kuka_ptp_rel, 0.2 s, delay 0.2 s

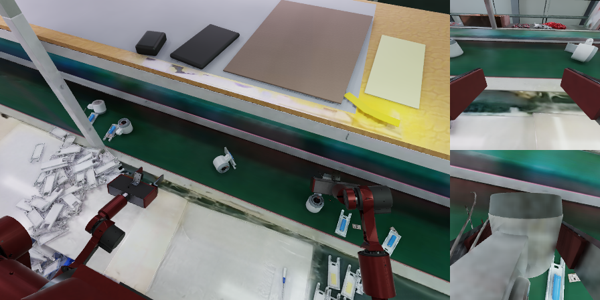R joints 149 -81 -121 -70 20 81 15, 691 -230 105, 64 4 -76, 17 -98 8, 59. L joints -63 -92 105 -131 25 39 -18, 463 426 79, 93 1 -37, 2 -100 2, 92. Camera 84 -66 952, 56 25 -79, 40 -91 0

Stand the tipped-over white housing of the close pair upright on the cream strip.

R: PTP_REL {A1 -0.56, A2 -3.11, A3 -4.90, A4 -1.64, A5 -0.41, A6 -4.48, A7 3.08}
R: GRIP(47.7)
